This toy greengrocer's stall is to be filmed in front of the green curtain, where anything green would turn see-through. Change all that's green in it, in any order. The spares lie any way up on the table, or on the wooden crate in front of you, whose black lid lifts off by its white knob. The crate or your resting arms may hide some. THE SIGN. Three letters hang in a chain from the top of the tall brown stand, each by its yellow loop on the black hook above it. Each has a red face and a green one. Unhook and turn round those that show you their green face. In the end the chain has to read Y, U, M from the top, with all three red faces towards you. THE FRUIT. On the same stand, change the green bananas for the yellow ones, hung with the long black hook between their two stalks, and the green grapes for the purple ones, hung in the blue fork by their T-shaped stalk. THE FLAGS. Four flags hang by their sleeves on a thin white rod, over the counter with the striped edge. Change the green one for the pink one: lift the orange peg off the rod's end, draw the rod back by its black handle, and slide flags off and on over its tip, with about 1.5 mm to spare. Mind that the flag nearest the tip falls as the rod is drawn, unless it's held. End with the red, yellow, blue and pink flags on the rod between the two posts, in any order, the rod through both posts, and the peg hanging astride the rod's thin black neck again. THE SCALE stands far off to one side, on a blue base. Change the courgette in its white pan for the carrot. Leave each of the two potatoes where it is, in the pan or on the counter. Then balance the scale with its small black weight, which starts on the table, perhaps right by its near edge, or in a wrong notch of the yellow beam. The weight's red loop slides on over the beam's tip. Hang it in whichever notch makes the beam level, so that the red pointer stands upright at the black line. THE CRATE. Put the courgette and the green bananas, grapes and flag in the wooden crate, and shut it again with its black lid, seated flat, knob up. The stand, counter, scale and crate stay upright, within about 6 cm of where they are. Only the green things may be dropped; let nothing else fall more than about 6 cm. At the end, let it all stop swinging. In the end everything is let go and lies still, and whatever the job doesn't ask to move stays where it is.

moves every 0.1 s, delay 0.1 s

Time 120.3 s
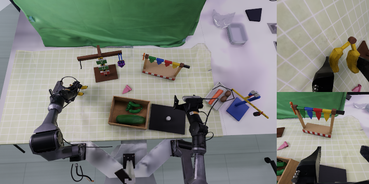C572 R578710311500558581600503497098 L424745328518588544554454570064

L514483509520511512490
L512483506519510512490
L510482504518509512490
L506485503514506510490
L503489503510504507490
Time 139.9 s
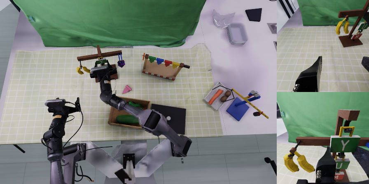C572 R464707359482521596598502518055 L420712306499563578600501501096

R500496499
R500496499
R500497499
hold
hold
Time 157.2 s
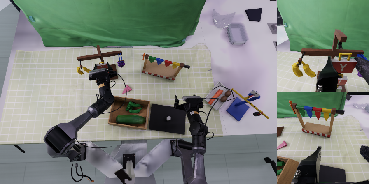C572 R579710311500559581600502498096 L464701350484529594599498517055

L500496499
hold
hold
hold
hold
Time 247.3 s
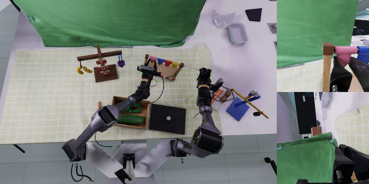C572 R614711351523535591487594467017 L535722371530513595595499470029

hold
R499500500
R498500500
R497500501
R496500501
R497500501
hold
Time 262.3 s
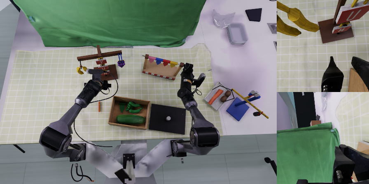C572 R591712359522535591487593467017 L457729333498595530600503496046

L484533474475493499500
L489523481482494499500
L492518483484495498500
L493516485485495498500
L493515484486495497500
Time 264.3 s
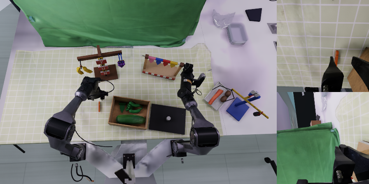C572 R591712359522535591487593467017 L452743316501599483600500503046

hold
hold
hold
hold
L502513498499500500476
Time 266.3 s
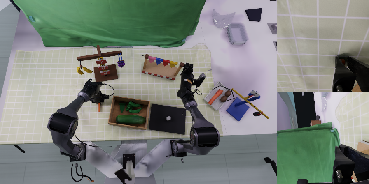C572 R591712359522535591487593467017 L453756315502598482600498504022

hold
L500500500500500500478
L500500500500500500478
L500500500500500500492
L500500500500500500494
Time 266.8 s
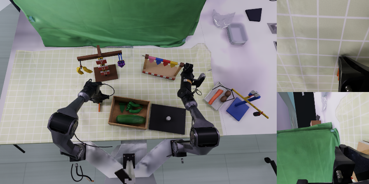C572 R591712359522535591487593467017 L453756315502598482600498504006

L500500500500500500494
L500500500500500500494
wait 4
L499484501501500500494
L499467502502499499494
L504454508507500495494
L509449514512502492494
L512449518516503490494
L514449520518504488494
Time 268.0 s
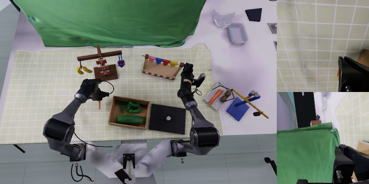C572 R591712359522535591487593467017 L455744317508599491600493503006

L514447521520505488494
L514446522521505488494
L512443521522505488494
L511441519523504488494
L513440516523505489494
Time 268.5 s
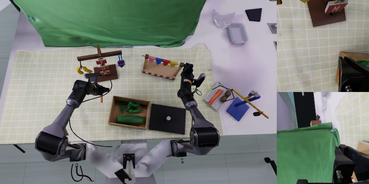C572 R591712359522535591487593467017 L461724323524595517597477492006

L515441515523506489494
L519445518523507489494
L523448521522508489494
L529454525522509490494
L535457527522510490494
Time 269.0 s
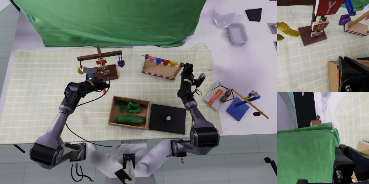C572 R591712359522535591487593467017 L467708330538585537592468478006

L538463528520510491494
L538470528518509492494
L533475525515508493494
L532475524516507494494
L533473524517506494494
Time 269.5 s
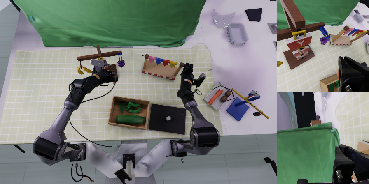C572 R591712359522535591487593467017 L481699340552570549585466459006

L532473523517505494494
L532472524517504493494
L532471525518503493494
L530472524517502494494
L530471524518501494494
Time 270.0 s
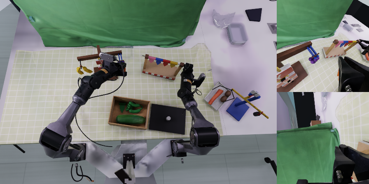C572 R591712359522535591487593467017 L494692350560555558579469447006

L530471525519500494494
L527473523518499494494
L527475525518496495494
L528475527519494495494
L523478522516494496494
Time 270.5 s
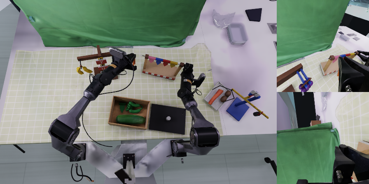C572 R591712359522535591487593467017 L507686360563537568578476441006

L522482523517491498494
L524485526518488499494
L524493527517483501494
L520502524514481504494
L510501516509485503494
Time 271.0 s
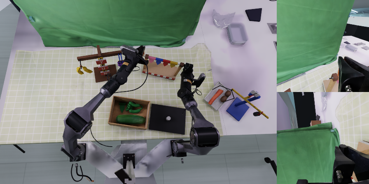C572 R591712359522535591487593467017 L519685370552521583585488450006

L504503510506486504494
L502503508505487505494
L502503506505488505494
L501503503503491504494
L500501501503493503494
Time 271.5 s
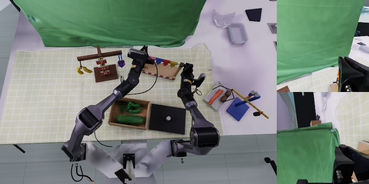C572 R591712359522535591487593467017 L522692374534520592594497466006

L499498501503496501494
L499497501503498500494
L499496501
L499498500
L499501500
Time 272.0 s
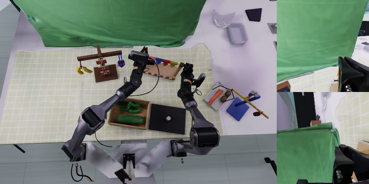C572 R591712359522535591487593467017 L522694374530519594595498470006

L499501500
hold
L500496501
L500494501
L500494500
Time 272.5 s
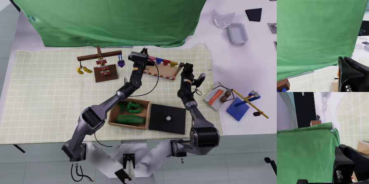C572 R591712359522535591487593467017 L522697373530519594595498470006

L499493500
L499492500
L499493500
L499494500
L499495500
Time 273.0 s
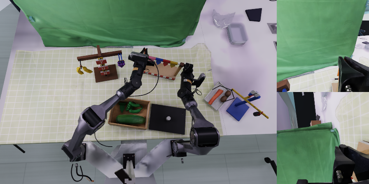C572 R591712359522535591487593467017 L522696374530519594595500470006

L499495500
L499496500
L499496500
L499496500
L500497500
hold
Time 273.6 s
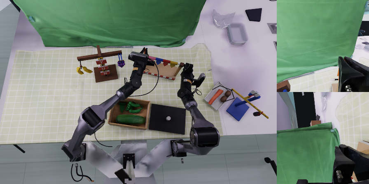C572 R591712359522535591487593467017 L522696373530518594595500470006

hold
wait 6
L497502502
L495502503500499500494
L494504503
L494505503
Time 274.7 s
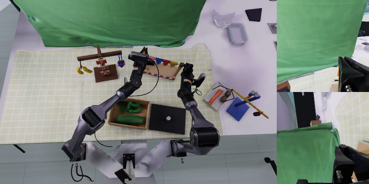C572 R591712359522535591487593467017 L522695374530518594595499470006

L495505502
L496504502
L496503501
L496503501
L497503501
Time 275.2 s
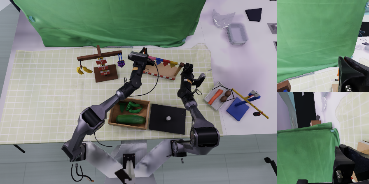C572 R591712359522535591487593467017 L521695374530517594595499470006

L498502501
L499501501
hold
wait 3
L500504500
L500506500
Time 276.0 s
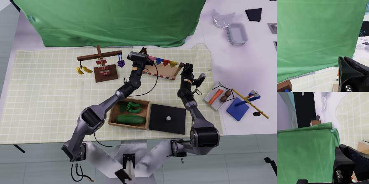C572 R591712359522535591487593467017 L521696374529518594596500470006

L500508500
L500508501
L500509501
L501510501
L501511501
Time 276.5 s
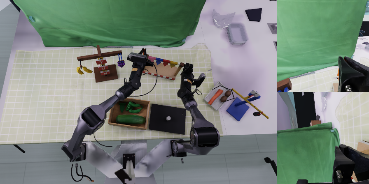C572 R591712359522535591487593467017 L520697374529517594595500470006

L501512501
L501511501
L501509501
L501507501
L501506502
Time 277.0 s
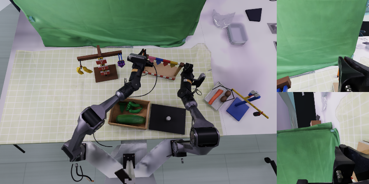C572 R591712359522535591487593467017 L520699374529517594595499470006

L500505501
L500503501
hold
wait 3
L500504500
L501509500
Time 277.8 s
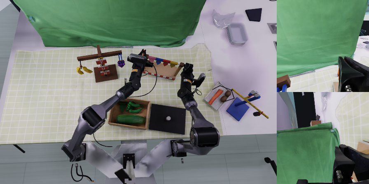C572 R591712359522535591487593467017 L520701374529517594596500471006

L501512500
L500512500
L500507500
L500505499
L501504498
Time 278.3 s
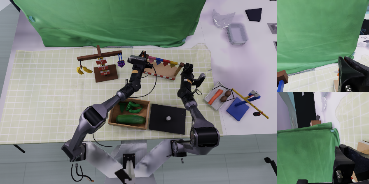C572 R591712359522535591487593467017 L521705374529518594596500471006

L502506498
L502507498
L502508498
L502507498
L502503498
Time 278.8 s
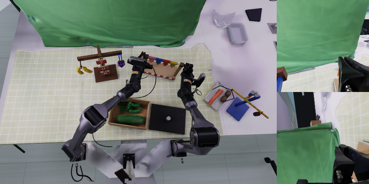C572 R591712359522535591487593467017 L520708374529518594596499471006

L502501498
L502500498
L502500497
L502500498
L502500498
L502499498
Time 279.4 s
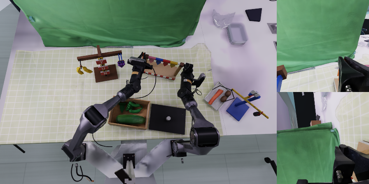C572 R591712359522535591487593467017 L520708374528518594596500471006

L502499498
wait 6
L501497499500501500518
L500494498500501499518
L496491487501501499512
L490487476
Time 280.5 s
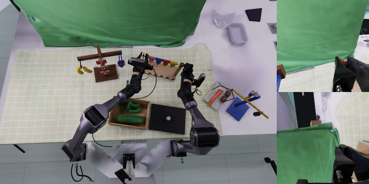C572 R591712359522535591487593467017 L521708372529518594595500470023

R500498500501500500522 L482484471
R500496499502499500522 L476482471
R499491489502500501512 L467481480500498498500
R501487479503503502500 L460480487499497498500
R502487474503504503500 L460481492498497499500
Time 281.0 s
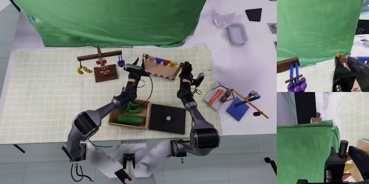C572 R588710358519535592491594466037 L515703361530518594595500469023

R501494475500502500500 L458484492498497499500
R500500477497499498500 L456488491497498500500
R497503478495497496500 L456491488496498500500
R500504484496499498500 L470494493
R502506488496498497500 L471495491
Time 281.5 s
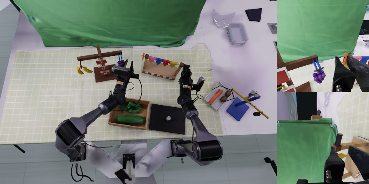C572 R584707349515536592498593464037 L499697354527520594596498472023

R502508490495497495500 L467498488497499501500
R501510490494496494500 L460498484496499501500
R503507493496498495500 L470497490
R503506492496497496505 L470500489497499500500
R502507491496496495505 L466503486497498500500
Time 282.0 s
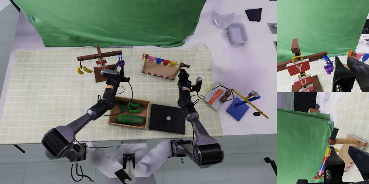C572 R581709346510542590511590457038 L487695348526523594596498473023

R501508490495495493500 L461504482496499500500
R501508489495494492500 L457503484496498500510
R501508489495494492500 L456502486496498500510
R501508488495494492500 L457502487496498500505
R501509488495494492500 L457502489495499500517
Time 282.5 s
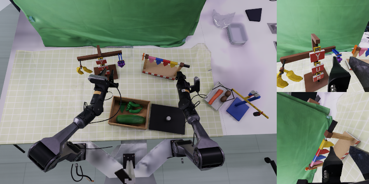C572 R577712343503547588529584454041 L472695340525527593597497475032

R502509488495494492500 L456502491495499500517
R502509488495494492500 L456502492495499500508
R501509488495494492505 L457505489494498501517
R501509488495493492505 L457507486493497502516
R502509488495493492500 L458509484492497502508
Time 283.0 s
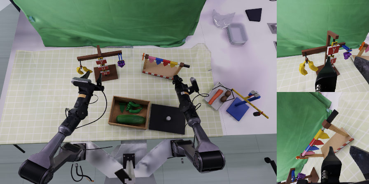C572 R574715339497553584547575454045 L454695335522532592597496478061

R502509487495494492500 L460512482492496502517
R502509487496494492500 L461515479491495502516
R502509487496494493500 L462517478491495502507
R504506491497497496500 L474513485493497501500
R504506490497497496500 L476514483493496501516
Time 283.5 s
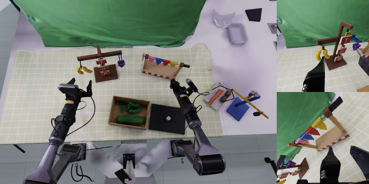C572 R571718335492560580564565459046 L439699326516542589599498484081

R503507489497496495500 L473516479492495501516
R502509487496494493500 L468519474491494501507
R504506491497497496500 L478514482493496500500
R504507490497497496505 L481515481492495501500
R503508488497495495505 L480518477491494501500
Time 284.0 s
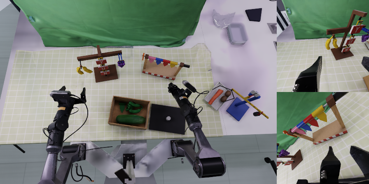C572 R569720331488564576575556464047 L429704317509550586600499490096

R503508487497494494500 L475522473489492501500
R501511484496491492500 L476524474488492500500
R500512481495490491500 L479525475488492499500
R499513478494488490500 L486517484492494499500
R500514477494487490500 L493510491495497499500
